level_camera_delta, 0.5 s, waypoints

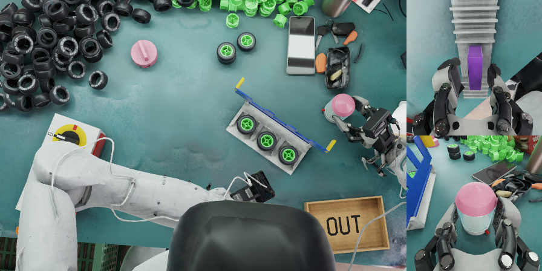R 352 1237 283, -71 16 69, 70 0 72, 60. L 60 1253 28, 12 99 7, 47 0 -88, 40. Camera 1299, 0 99 17, 100 0 0

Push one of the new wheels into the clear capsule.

R500474498499500500459 L502467505500500500506
